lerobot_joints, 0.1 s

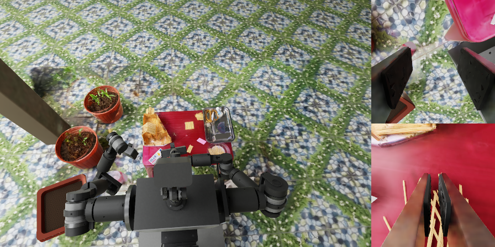R joints 148 -114 -7 60 33 -77 -95, 408 28 21, 47 7 -88, 14 -99 0, 6. L joints -111 -89 128 -121 -17 132 -18, 357 300 102, 7 -4 -100, -50 -86 0, 44. Camera -115 -25 1266, 51 -3 -86, -6 -100 0
{"right_j1.pos": 148.0, "right_j2.pos": -113.7, "right_j3.pos": -7.0, "right_j4.pos": 60.1, "right_j5.pos": 32.7, "right_j6.pos": -77.3, "right_j7.pos": -95.0, "right_grip.pos": 7, "left_j1.pos": -111.3, "left_j2.pos": -89.4, "left_j3.pos": 127.9, "left_j4.pos": -120.9, "left_j5.pos": -17.2, "left_j6.pos": 131.9, "left_j7.pos": -18.4, "left_grip.pos": 51}

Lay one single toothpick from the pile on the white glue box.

{"right_j1.pos": 148.0, "right_j2.pos": -113.7, "right_j3.pos": -7.0, "right_j4.pos": 60.1, "right_j5.pos": 32.7, "right_j6.pos": -77.3, "right_j7.pos": -95.0, "right_grip.pos": 4, "left_j1.pos": -111.3, "left_j2.pos": -89.4, "left_j3.pos": 127.9, "left_j4.pos": -120.9, "left_j5.pos": -17.2, "left_j6.pos": 131.9, "left_j7.pos": -18.4, "left_grip.pos": 51}
